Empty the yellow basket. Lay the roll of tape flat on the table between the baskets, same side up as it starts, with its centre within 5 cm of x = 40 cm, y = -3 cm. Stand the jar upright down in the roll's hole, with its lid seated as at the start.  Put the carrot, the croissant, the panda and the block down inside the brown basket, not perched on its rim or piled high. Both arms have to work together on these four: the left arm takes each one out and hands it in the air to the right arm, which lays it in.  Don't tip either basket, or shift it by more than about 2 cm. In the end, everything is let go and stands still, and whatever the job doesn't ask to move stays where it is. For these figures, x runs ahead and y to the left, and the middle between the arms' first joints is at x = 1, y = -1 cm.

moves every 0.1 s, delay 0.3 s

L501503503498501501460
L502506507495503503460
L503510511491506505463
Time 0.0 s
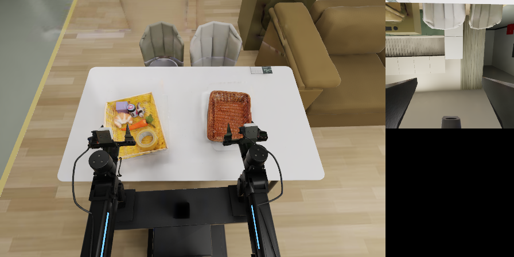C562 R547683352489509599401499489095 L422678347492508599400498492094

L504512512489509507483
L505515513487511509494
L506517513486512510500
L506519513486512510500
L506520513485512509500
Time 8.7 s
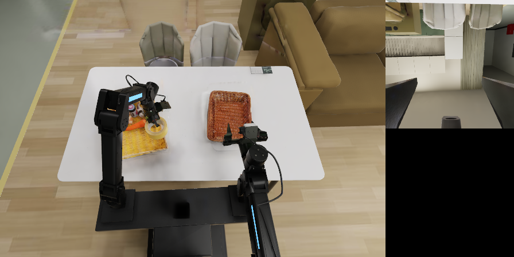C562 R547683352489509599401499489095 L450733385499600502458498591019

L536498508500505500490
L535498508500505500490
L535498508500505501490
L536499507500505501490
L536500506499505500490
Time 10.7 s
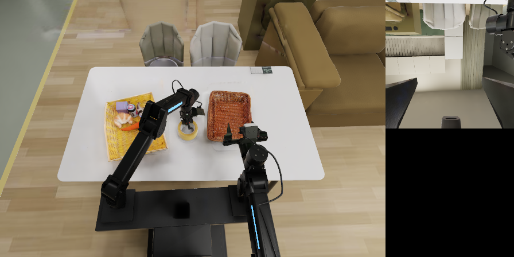C562 R547683352489509599401499489095 L490757395498600500479499598019

L502506502
L502504502
L502501502
L502501501
hold
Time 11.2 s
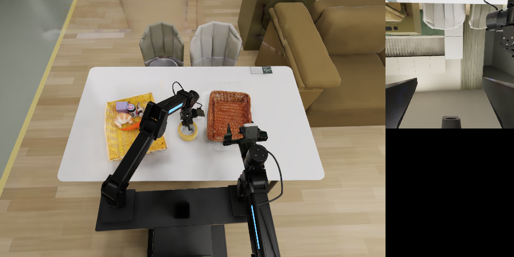C562 R547683352489509599401499489095 L491760395498600501480499598019

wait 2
L501501500500500500540
L501501500500500500540
L500501500500500500540
L500500500500500500523
L500500500500500500509
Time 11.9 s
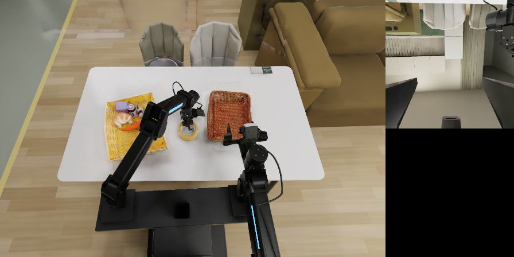C562 R547683352489509599401499489095 L491760395498600501480499598036

hold
hold
hold
hold
L500498500
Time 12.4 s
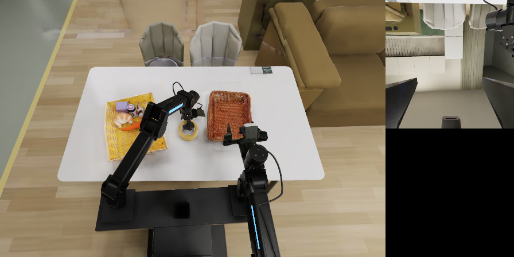C562 R547683352489509599401499489095 L491760395498600501480499598069

L500496500
L499481500
L498466501
L486456506
L474455509
L464469510
L464481509
L466490507
L468491507
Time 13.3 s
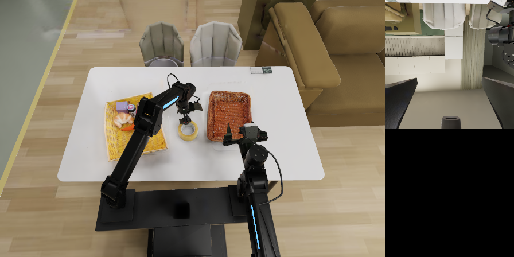C562 R547683352489509599401499489095 L485745397498600502479498598069

L467490509
L467490510
L467491509
L467491508
L467490508
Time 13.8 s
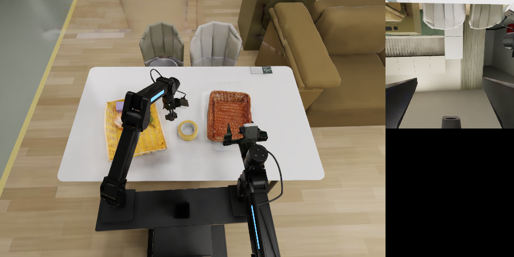C562 R547683352489509599401499489095 L467741400497600500479500598069

L467490508
L467491508
L468491508
L468491508
L468490507
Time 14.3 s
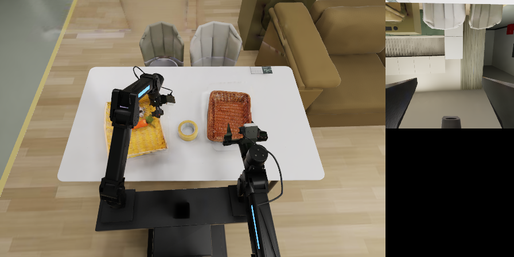C562 R547683352489509599401499489095 L450739403498600500479499598069

L468490508
L468491508
L468493508
L467496506499501499500
L468497507
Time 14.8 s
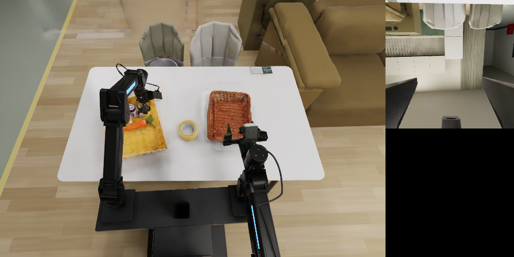C562 R547683352489509599401499489095 L434735408498600502479497598069

L472498508
L480499504
L486502501
L489504502
L489505502
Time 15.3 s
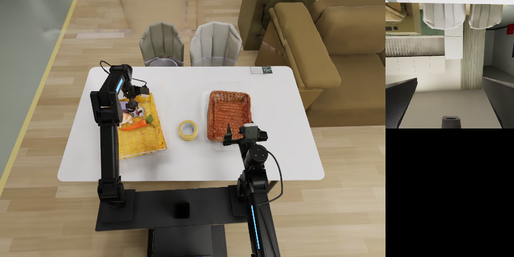C562 R547683352489509599401499489095 L418733412498600503479496598069

L490504501
L493502500
L497504499
L500507499
L501508499
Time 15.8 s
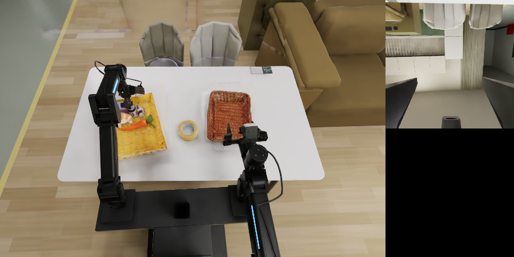C562 R547683352489509599401499489095 L412735414498600503480497598069

L500508500
L500505500
L500503500
hold
hold
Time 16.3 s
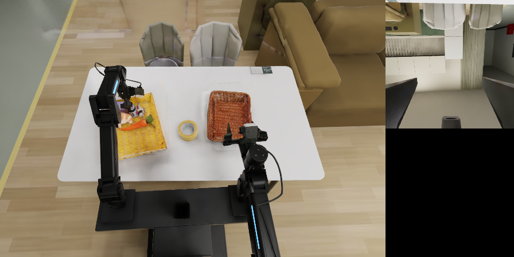C562 R547683352489509599401499489095 L411737414498600502480498598069

hold
hold
hold
hold
hold
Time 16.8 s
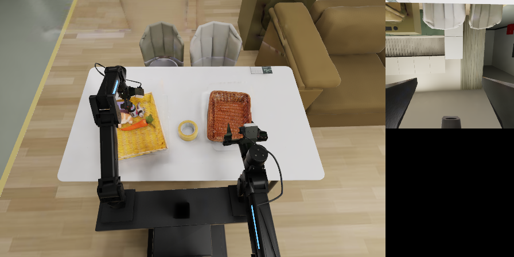C562 R547683352489509599401499489095 L411738415499600502480497598069

hold
L501507500
L501515500
L501522501
L501522502
L501518502
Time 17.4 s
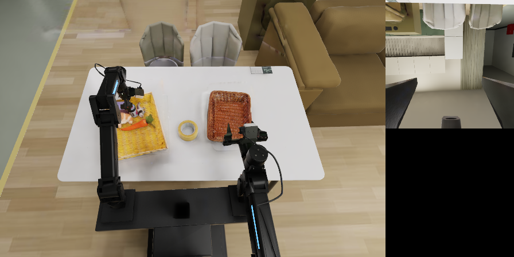C562 R547683352489509599401499489095 L411739414500600502480498598069

L501515503
L502512503
L502510502
L502508502
L502505502
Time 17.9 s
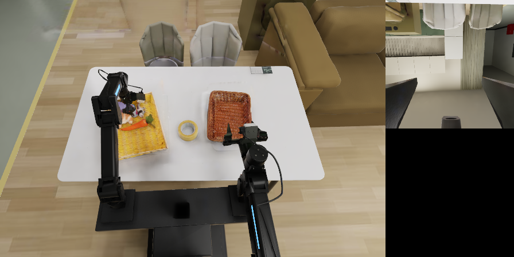C562 R547683352489509599401499489095 L411749414500600501480499598069

L502506502
L502507502
L502508502
L502505502
L502501502
